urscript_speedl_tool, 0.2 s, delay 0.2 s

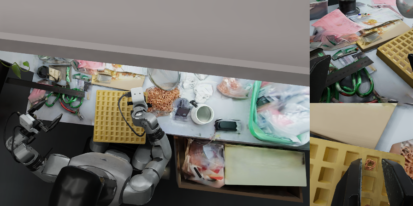R -72 963 98, -9 79 60, 99 0 15, 21. L -407 838 33, 62 27 74, 77 -4 -63, 82. Camera 1011, 0 100 7, 100 0 0

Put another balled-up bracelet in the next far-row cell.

speedl(in_tool([0.007, 0.075, -0.058, 0.01, -0.01, 0.01]), a=5) # right
rq_move(189) # right
speedl(in_tool([0.000, 0.000, 0.000, 0.00, 0.00, 0.00]), a=5) # left
rq_move(0) # left
